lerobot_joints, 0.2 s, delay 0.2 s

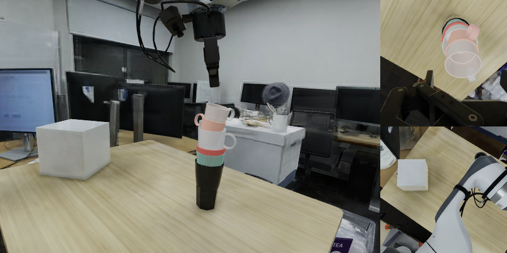R joints -54 20 33 -84 -18 108 43, 605 -333 324, 7 -15 -99, 87 49 -1, 87. Camera 137 -593 336, 80 56 -21, 58 -81 5
{"j1.pos": -54.3, "j2.pos": 19.9, "j3.pos": 33.3, "j4.pos": -83.6, "j5.pos": -17.8, "j6.pos": 107.9, "j7.pos": 42.9, "grip.pos": 100}

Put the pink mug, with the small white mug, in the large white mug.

{"j1.pos": -54.0, "j2.pos": 20.7, "j3.pos": 33.7, "j4.pos": -79.0, "j5.pos": -16.4, "j6.pos": 103.2, "j7.pos": 41.0, "grip.pos": 99}
